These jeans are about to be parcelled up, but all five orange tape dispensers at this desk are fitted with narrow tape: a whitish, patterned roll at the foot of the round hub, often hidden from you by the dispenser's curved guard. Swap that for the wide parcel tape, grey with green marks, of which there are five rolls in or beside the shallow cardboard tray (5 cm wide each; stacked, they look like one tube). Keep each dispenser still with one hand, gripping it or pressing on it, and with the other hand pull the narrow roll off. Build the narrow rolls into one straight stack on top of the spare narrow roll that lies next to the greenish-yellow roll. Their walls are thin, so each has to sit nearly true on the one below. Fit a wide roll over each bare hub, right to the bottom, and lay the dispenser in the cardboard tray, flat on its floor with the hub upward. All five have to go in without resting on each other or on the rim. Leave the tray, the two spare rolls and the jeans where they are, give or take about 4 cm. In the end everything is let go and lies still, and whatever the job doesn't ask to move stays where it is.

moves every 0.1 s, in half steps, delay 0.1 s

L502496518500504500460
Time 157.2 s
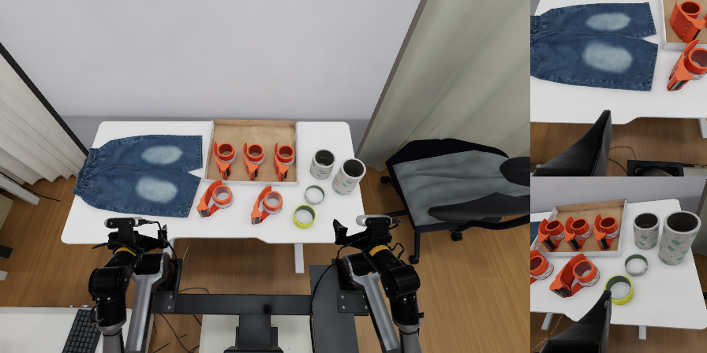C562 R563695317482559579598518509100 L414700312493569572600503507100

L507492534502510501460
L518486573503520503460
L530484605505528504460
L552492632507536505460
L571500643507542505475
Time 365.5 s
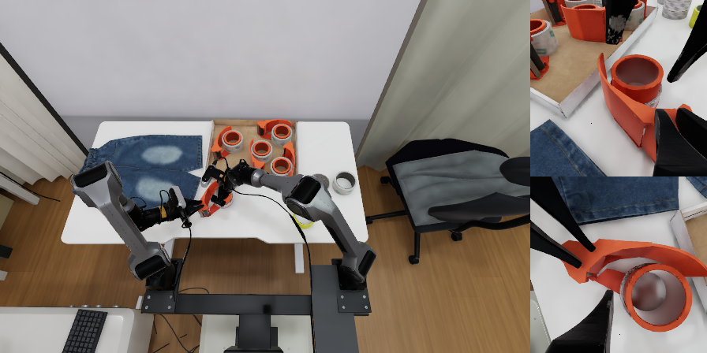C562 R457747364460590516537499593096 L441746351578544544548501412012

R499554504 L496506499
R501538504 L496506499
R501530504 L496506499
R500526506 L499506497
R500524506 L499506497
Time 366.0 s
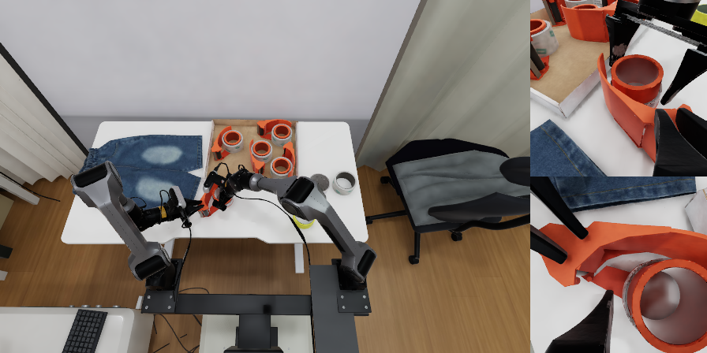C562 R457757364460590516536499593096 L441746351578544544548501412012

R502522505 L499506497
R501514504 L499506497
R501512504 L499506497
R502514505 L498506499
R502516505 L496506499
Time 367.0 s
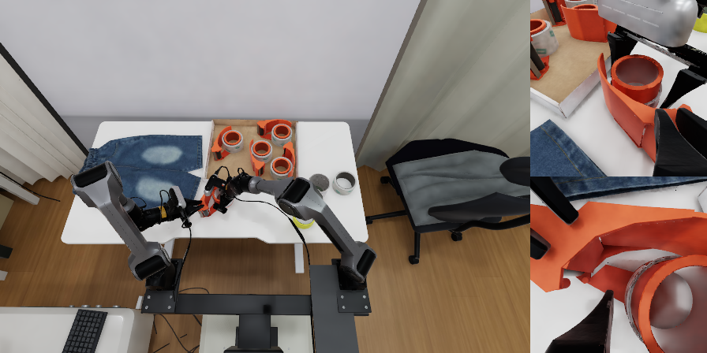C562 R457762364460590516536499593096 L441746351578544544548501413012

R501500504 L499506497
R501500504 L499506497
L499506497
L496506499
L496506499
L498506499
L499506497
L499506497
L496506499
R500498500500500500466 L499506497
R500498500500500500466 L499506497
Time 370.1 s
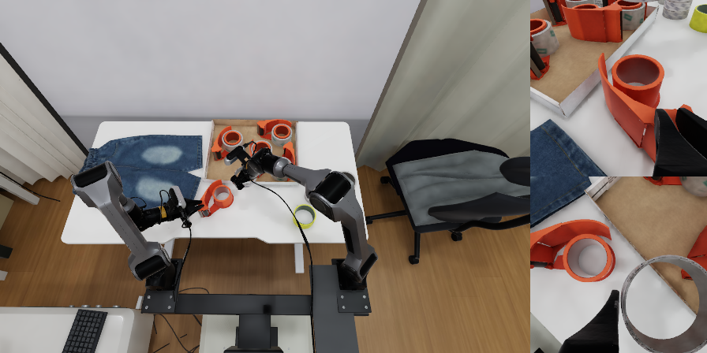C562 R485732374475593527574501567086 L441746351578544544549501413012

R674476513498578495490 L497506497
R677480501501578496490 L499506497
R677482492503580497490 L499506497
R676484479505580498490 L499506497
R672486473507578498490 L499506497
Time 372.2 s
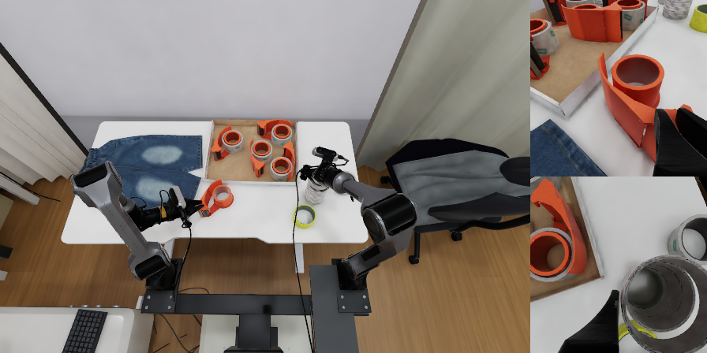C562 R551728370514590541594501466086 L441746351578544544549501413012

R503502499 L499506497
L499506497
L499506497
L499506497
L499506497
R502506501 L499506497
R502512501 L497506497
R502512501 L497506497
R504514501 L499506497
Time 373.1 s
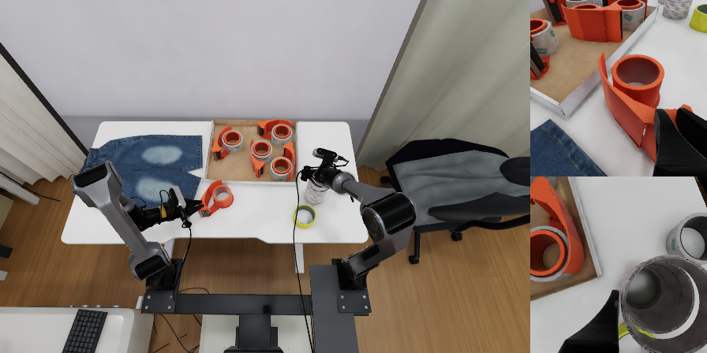C562 R552730370514590541594500466086 L441746351578544544549501413012

R504516501 L499506497
R504512501 L499506497
R502508501 L499506497
R500506500 L499506497
R500504500 L499506497
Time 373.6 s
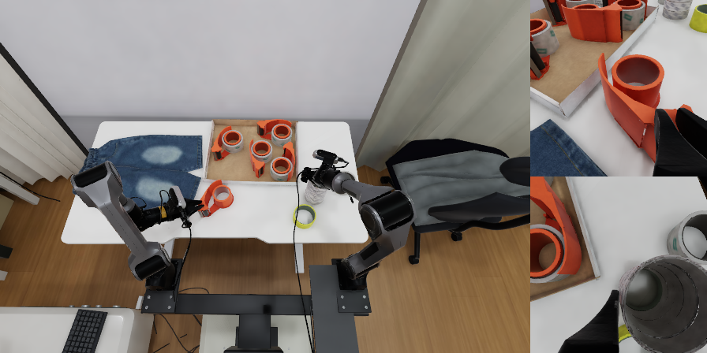C562 R552732370514590541594500466086 L441746351578544544549501413012

L499506497
L497506497
L497506497
L499506497
L499506497
L499506497
L499506497
L499506497
L499506497
L499506497
L497506497
L497506497
L499506497
L499506497
R500502500500500500515 L499506497
R500502500500500500515 L499506497
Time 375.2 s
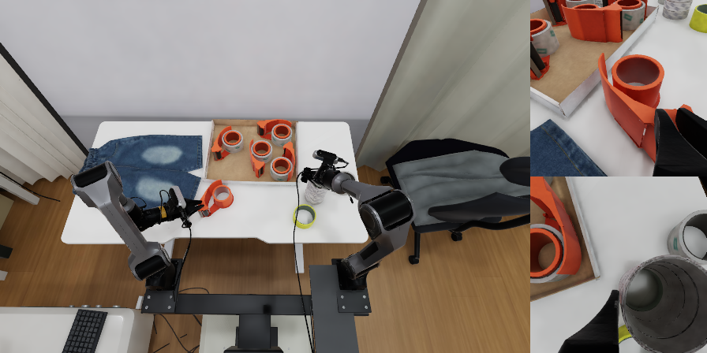C562 R552732370514590541594500466086 L441746351578544544549501413012

R500500500500500500512 L499506497
L499506497
L499506497
L497506497
L497506497
R500498500 L499506497
R500496500 L499506497
R500486500 L499506497
R500478500 L499506497
R500458500 L499506497
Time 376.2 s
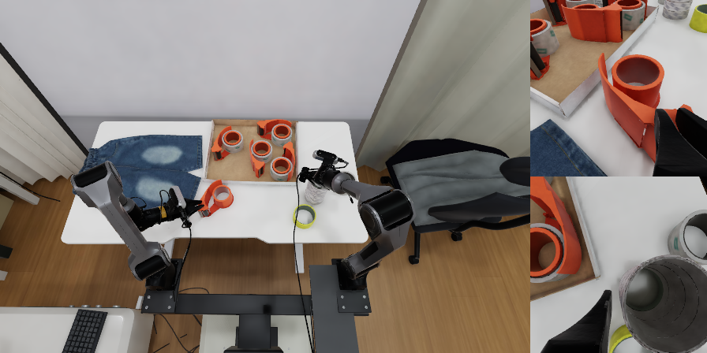C562 R552732370514590540594500467100 L441746351578544544549501413012

R501440503 L499506497
R502428518505508504500 L499506497
R505424532508514507500 L499506497
R529454549505534510500 L497506497
R551484559501550515500 L496506499
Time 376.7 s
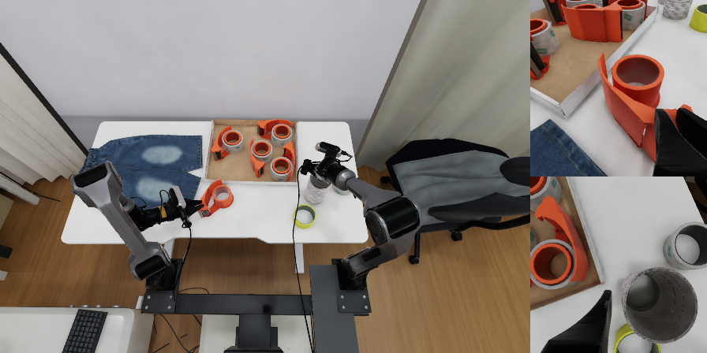C562 R552723372514590541593502464100 L441746351578544544549501413012

R584532556492570516500 L499506497
R603568550485582518500 L499506497
R610590532481584517500 L499506497
R606596518479580516500 L499506497
R586586504483566513500 L499506497
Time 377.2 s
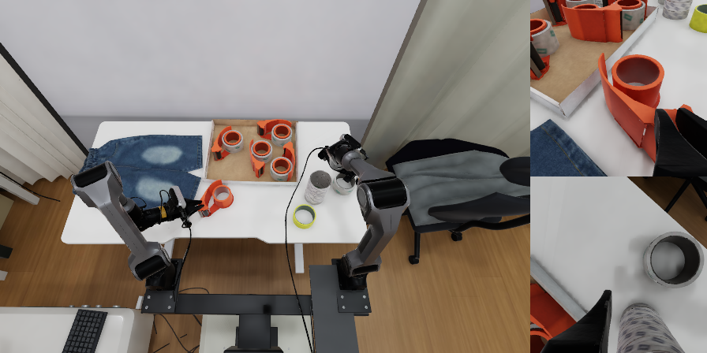C562 R571733383522594526563506423100 L441746351578544544549501413012

R571574498483556511500 L497506497
R546552496489538507500 L497506497
R531534496492528505500 L499506497
R513516498495516502500 L499506497
R506502502499508502500 L499506497
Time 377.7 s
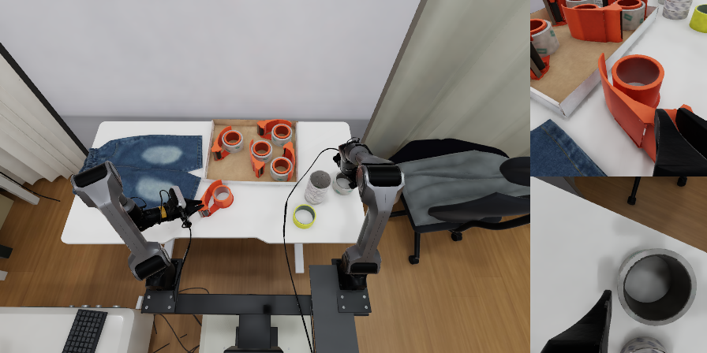C562 R584747383523597509536500407100 L441746351578544544549501413012

L499506497
R499496502 L499506497
R499496502 L499506497
R499494502 L499506497
R499496502 L499506497
R499496502 L497506497
R499496502 L497506497
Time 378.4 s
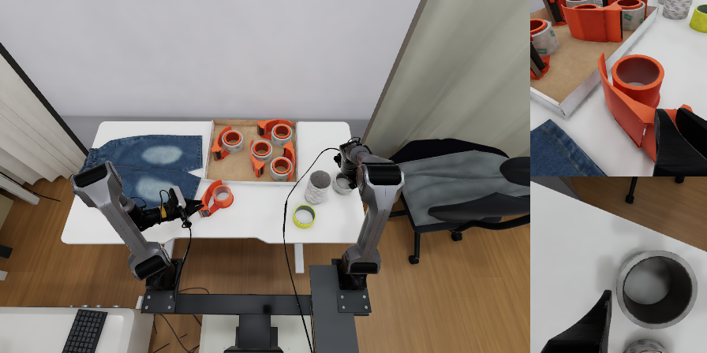C562 R584747383523597508535500406100 L441746351578544544549501413012

L499506497
L499506497
L499506497
L499506497
R500512500 L499506497
R498524499 L499506497
R498530499 L499506497
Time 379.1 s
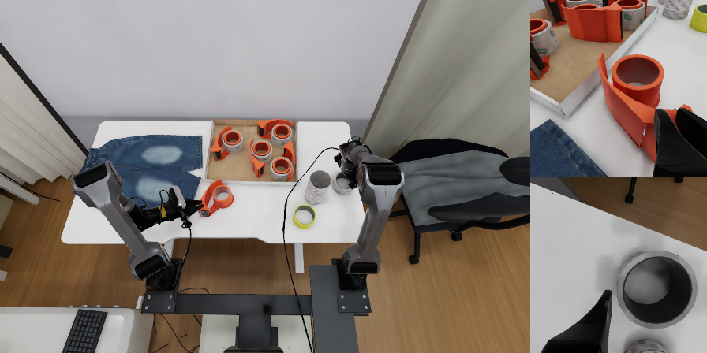C562 R584747383523597508534500406100 L441746351578544544549501413012

R499534497 L499506497
R499534497 L497506497
R499532496 L497506497
R499534496 L499506497
R499536496 L499506497
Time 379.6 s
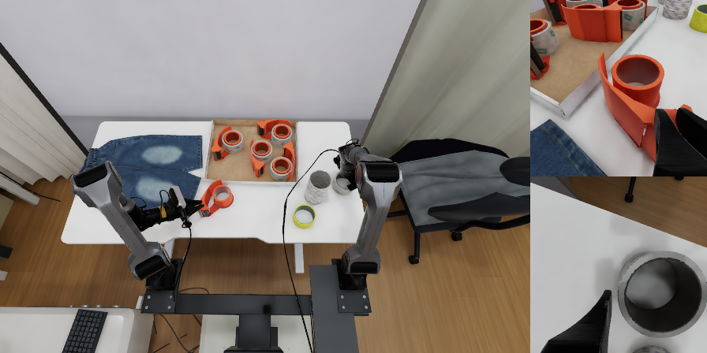C562 R584751383523597508532500405100 L441746351578544544549501413012

R499536496 L499506497
R499530496 L499506497
R499526496 L499506497
R499526496 L499506497
R498530495 L497506497
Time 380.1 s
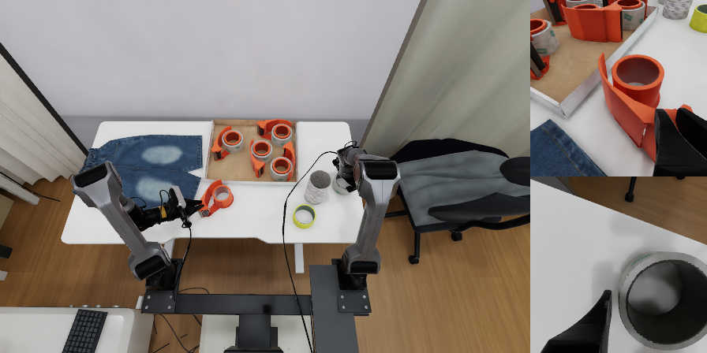C562 R584755383523597508532501405100 L441746351578544544549501413012

R498528495 L497506497
R498522493 L499506497
R498516493 L499506497
R498512493 L499506497
R498512495 L499506497
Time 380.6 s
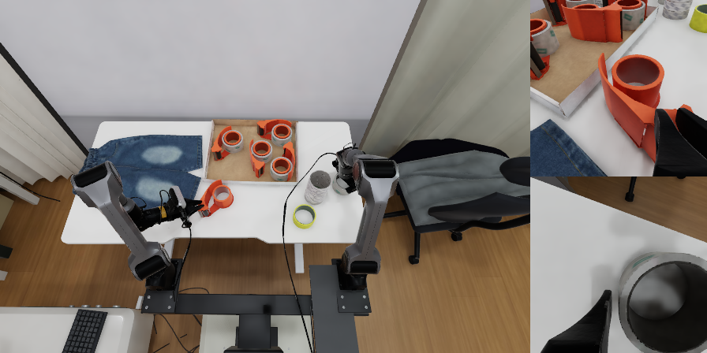C562 R584757383523597508532501405100 L441746351578544544549501413012

R498512495 L499506497
R498510495 L499506497
R498506495 L499506497
R498504499 L497506497
L497506497
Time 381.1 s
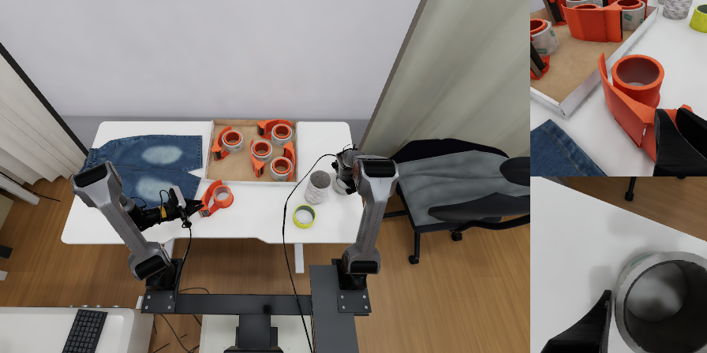C562 R584759382523597508533500406100 L441746351578544544549501413012

L499506497
L499506497
L499506497
L499506497
R499498502500502500471 L499490497
R500498500500502500471 L499474497
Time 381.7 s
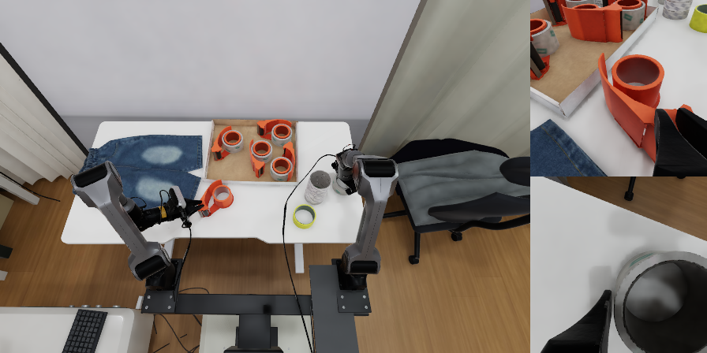C562 R584759382523597508533500406096 L441746351578544544549501413012

R500498500500500500478 L489458500497496501500
R499498502500500500478 L486442503501494498500
R499498502500500500478 L463432508502482494540
L444426514506472489540
R501480503 L421428514506462489540
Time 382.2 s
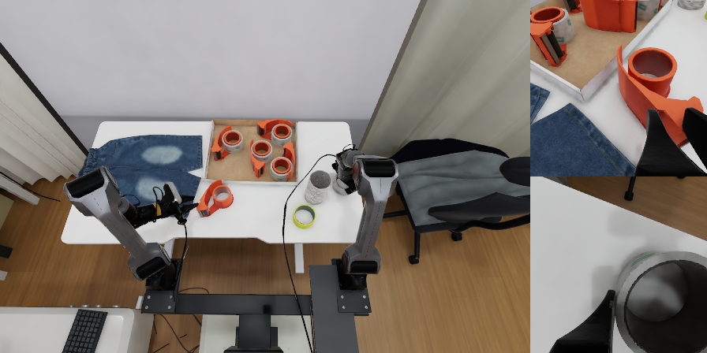C562 R584759382523597508533500406093 L434743353570552549557502418035

R502462501 L409430509508458490540
R497436514506498500490 L418434502507462492540
R492414529513496498490 L433438497508468490525
R467400556522484499490 L461446496510478491509
R443396573527472497490 L481452495510488491500
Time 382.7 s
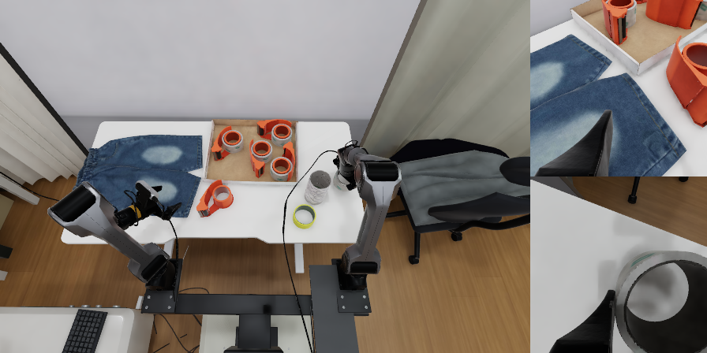C562 R584751385523597512534503406093 L413736355550554568580502440099

R408402581525456496490 L503458497510498491500
R384410579523446496490 L516464497510504489500
R365422568520438492490 L524466498510506489500
R354432555516434491490 L526466499512508490500
R346440542514434490490 L526468499512508490500
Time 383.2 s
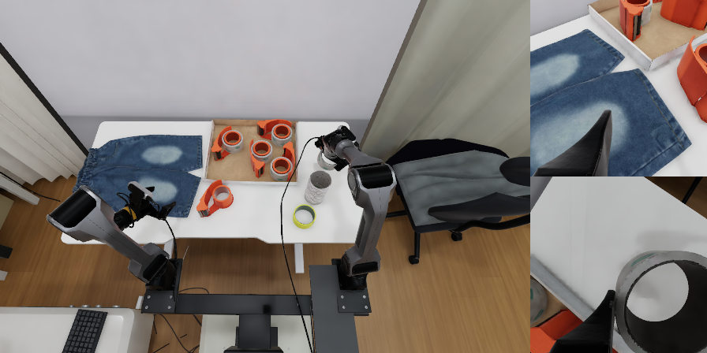C562 R563735400517593533562516424093 L409734354545554571584502445099

R344446530512432490490 L526468499512508490500
R341458514510434489490 L523472500510506491500
R339468505509432486490 L517478500507506494500
R338474490509434486490 L508488501503502497500
R339478480509434486490 L504494499
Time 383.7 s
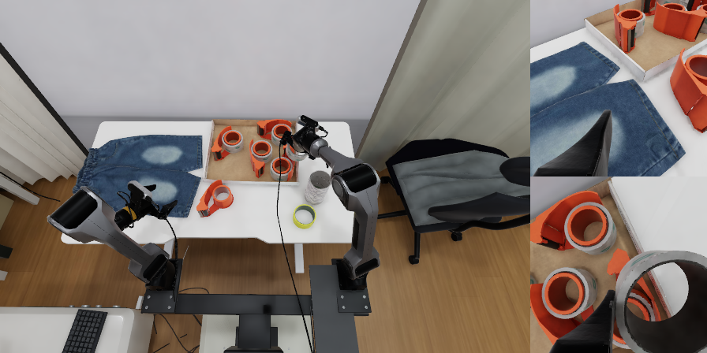C562 R530727404504589545591516461093 L411730354549549572582501443099

R342480466510434484490
R343484457508434484490
R348488444508434484490
R351492437508434484490
R357500424508436484490
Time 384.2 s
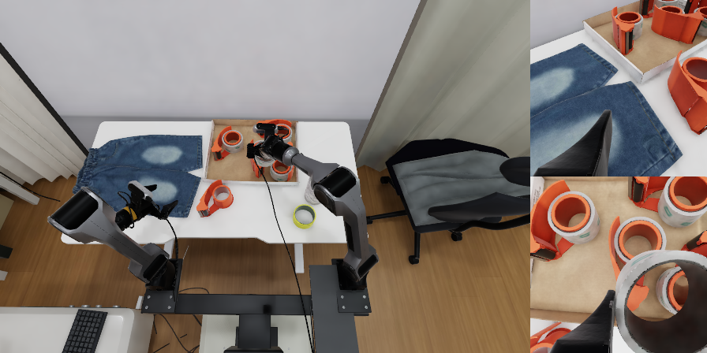C562 R497727395490588547600508506093 L412730354550549572582501443099

R361504415508436484490
R372510406508438484490
R381514401507438481490
R400518406506444483490
R418518415506450483490
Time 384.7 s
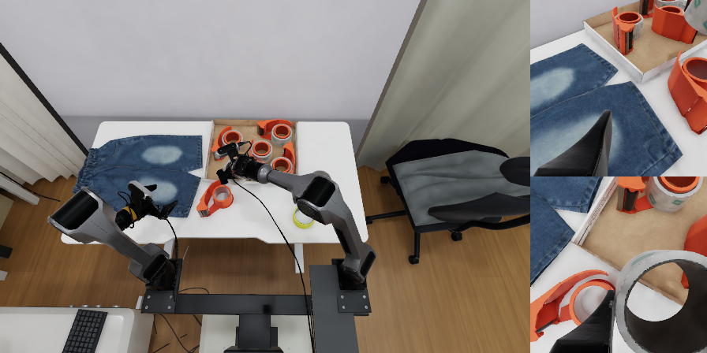C562 R470731376480588542588496548093 L412730354550549572582501443099

R442522436506464489490
R459524455505474493490
R473518475505486498490
R481514487504490501490
R484508492503494503490
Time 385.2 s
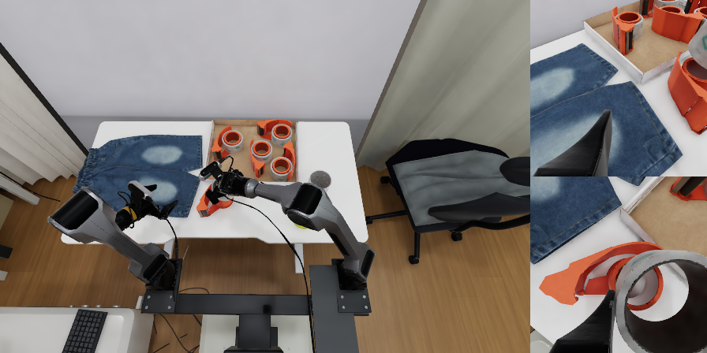C562 R461738364479590539575489565093 L412730354550549572582501443099

R488504493503494503490
R491500495
R492496497
R492494499
R492492499
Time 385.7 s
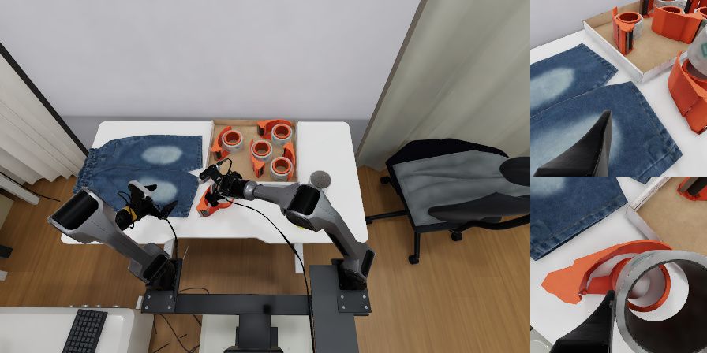C562 R460740363478589539574489567093 L412730354550549572582501443099

R492492499
R492492499
R494492500
R496492501
R498494499
R500496500
R500496500
R500496500
R500496500
hold
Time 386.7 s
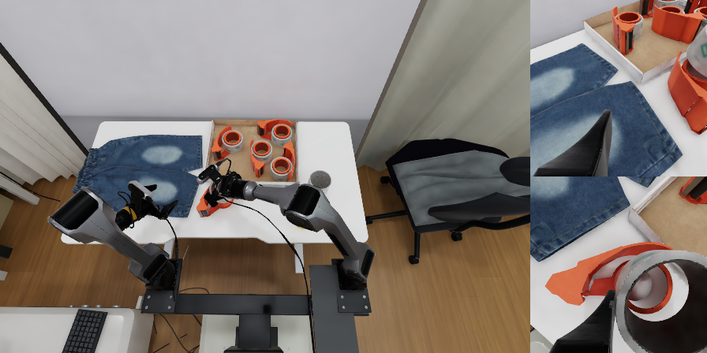C562 R459739363477589540573489567093 L412730354550549572582501443099

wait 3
R499502496
R498504493
R496504492
R496504492
R498508495
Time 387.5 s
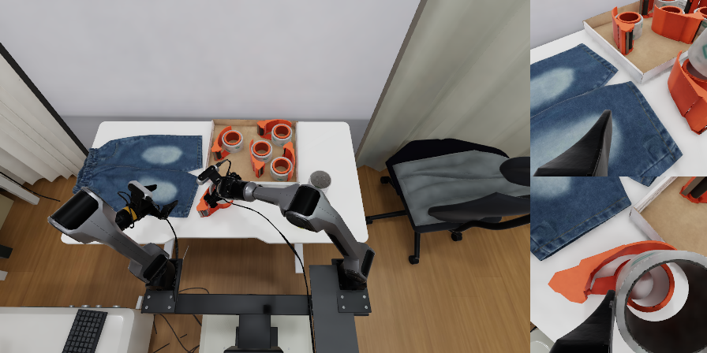C562 R459739362477589540573489567093 L412730354550549572582501443099

R499514497
R499520502
R499526502
R499528504
R501530504
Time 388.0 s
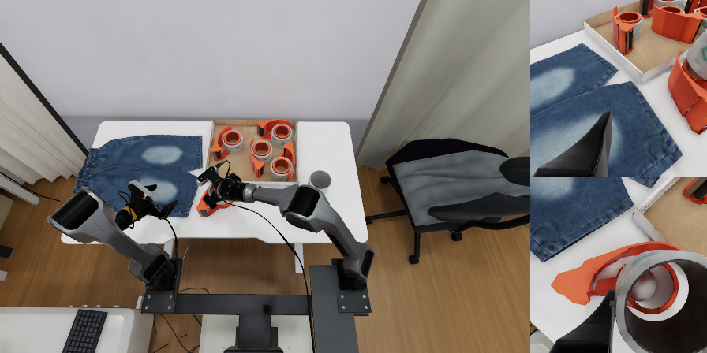C562 R458740362476588540573490567093 L412730354550549572582501443099

R500528506
R501524509
R500518511494502498490
R500514511492502497490
R498512512489502496490
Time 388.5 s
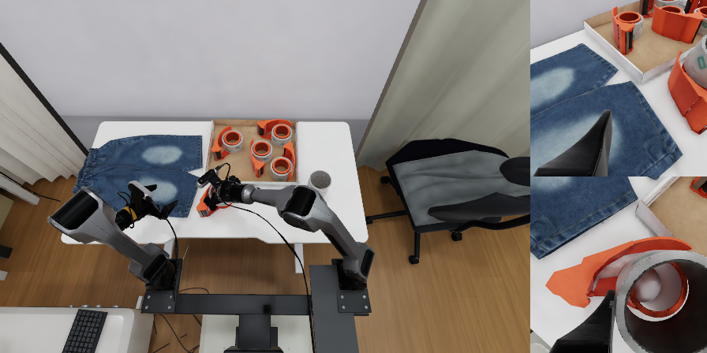C562 R458744361476589539573490568093 L412730354550549572582501443099

R502512511486502493490
R505514510482502491490
R505514508482500491490
R506516507480500491490
R504516506480500491490
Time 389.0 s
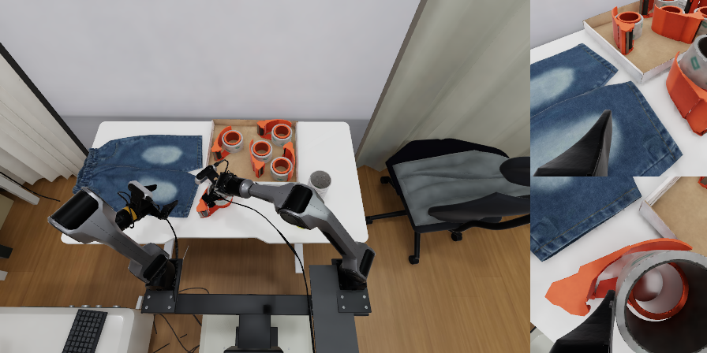C562 R456744363478592531573494568093 L412730354550549572582501443099

R508516503486500493490
R508516501489500494490
R508514501493502495490
R508514501496502494490
R509516499496502494490
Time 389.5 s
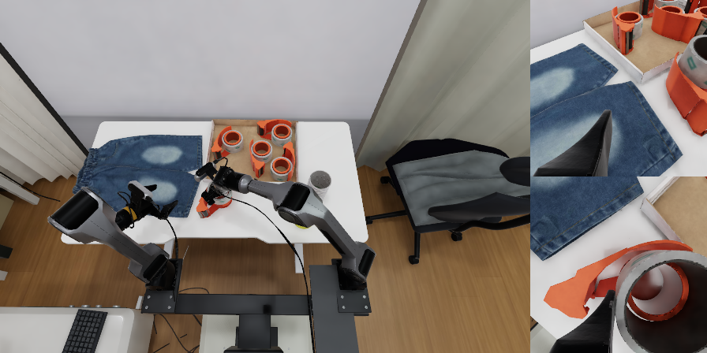C562 R456745364479594526573497569093 L412730354550549572582501443099

R511516500496502494490
R509514499495502496490
R507512498
R505508498
hold
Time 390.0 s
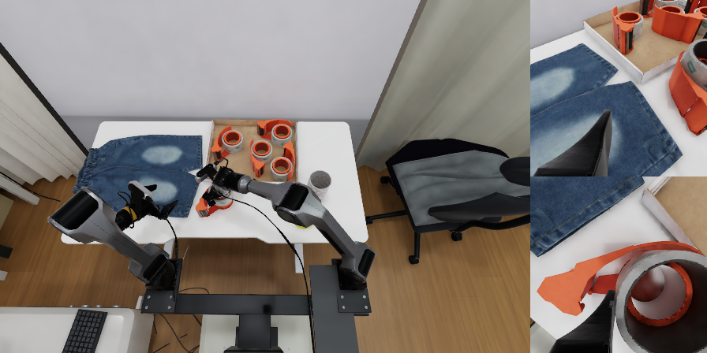C562 R457747363482595524573496568093 L412730354550549572582501443099

R496490505
R496490505
R496490505
R497492503
R497492503
R497492503
R497494503
R497496501
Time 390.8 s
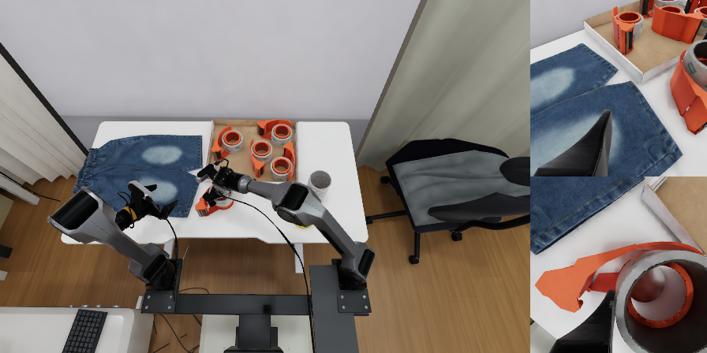C562 R458747363483596524573496568093 L412730354550549572582501443099

hold
hold
hold
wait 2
R497506501496500499490
R497512503491500497490
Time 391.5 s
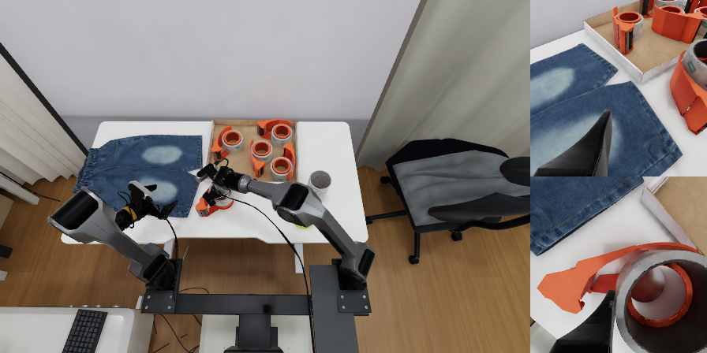C562 R457747363482595524573497568093 L412730354550549572582501443099

R499524504487498495490
R504538499486498493490
R508556495488500491490
R509566493492500493490
R509562493496500494490
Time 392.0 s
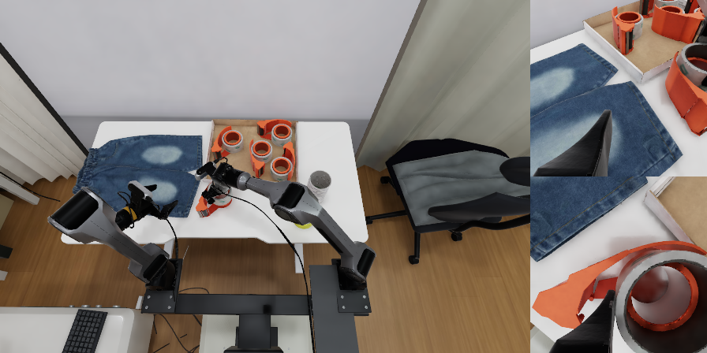C562 R456750365482596519573500568093 L412730354550549572582501443099

R505556493
R505540493
R507528494
R508520495
R508518495
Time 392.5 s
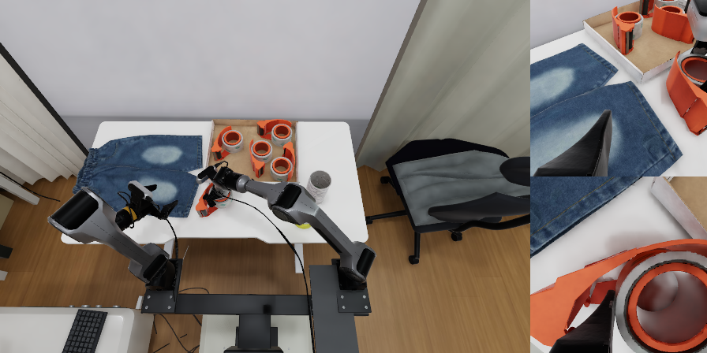C562 R456756365482597519573500569093 L412730354550549572582501443099

R508518495
R508516495
R506514496498500495514
R503508497499500497508
R503502499499500497507
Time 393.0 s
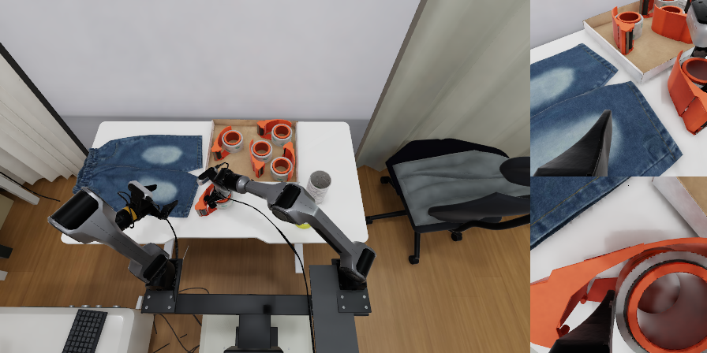C562 R457758364483597518573500569096 L412730354550549572582501443099

hold
hold
hold
R503498499
hold
